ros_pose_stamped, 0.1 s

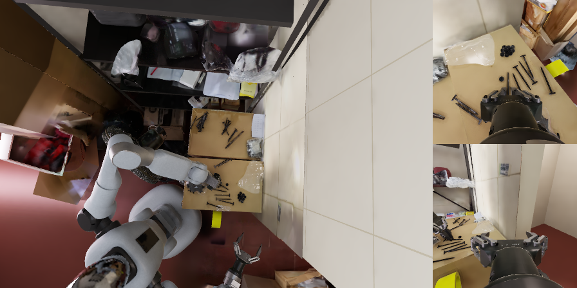R 420 -342 179, 92 27 -29, 28 -96 0, 102. L 467 -47 59, 14 -44 -89, -95 -32 1, 13. Camera 497 26 1415, 8 9 -99, 75 -66 0
right_pose: {position: {x: 0.4205, y: -0.3417, z: 0.1790}, orientation: {x: -0.794, y: -0.111, z: -0.591, w: 0.084}}
right_gripper: {position: 0.1018}
left_pose: {position: {x: 0.4674, y: -0.0467, z: 0.0589}, orientation: {x: 0.789, y: -0.567, z: 0.189, w: 0.141}}
left_gripper: {position: 0.0129}

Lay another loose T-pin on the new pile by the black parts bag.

left_pose: {position: {x: 0.4679, y: -0.0473, z: 0.0583}, orientation: {x: 0.790, y: -0.566, z: 0.189, w: 0.140}}
left_gripper: {position: 0.0131}
